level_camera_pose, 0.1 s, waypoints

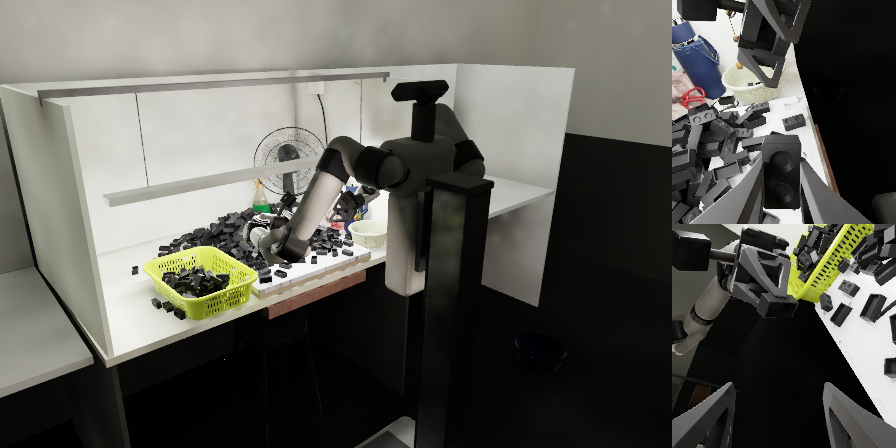R -7 579 1685, -70 20 -69, -23 84 48, 56. L -114 587 1604, 75 26 60, 57 19 -80, 21. Camera 753, 0 34 94, 100 0 0
R498645671430520431477584548056 L472647651575526560557519420021

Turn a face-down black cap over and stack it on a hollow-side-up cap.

R496644670428507431477592533057 L474643652578509561559520422015
